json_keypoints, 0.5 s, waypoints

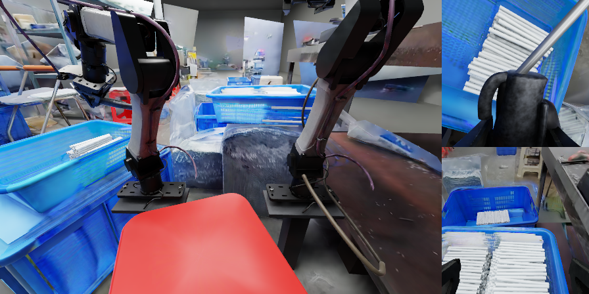R 280 -234 843, 93 -6 -37, -6 -100 2, 87. L 148 436 582, 29 44 -85, 95 -1 32, 36. Camera -427 -3 704, 89 4 -45, 4 -100 0
{"right": {"points": [169.0, -226.7, 886.7, 283.7, -180.8, 841.9, 277.1, -287.6, 843.6]}, "left": {"points": [113.3, 382.4, 683.2, 174.9, 435.4, 590.6, 122.0, 435.8, 572.5]}}

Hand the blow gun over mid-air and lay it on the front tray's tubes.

{"right": {"points": [180.7, -131.0, 835.2, 265.0, -68.9, 755.7, 303.5, -159.7, 797.9]}, "left": {"points": [177.4, 278.6, 726.9, 267.6, 282.3, 647.2, 254.0, 289.9, 634.7]}}
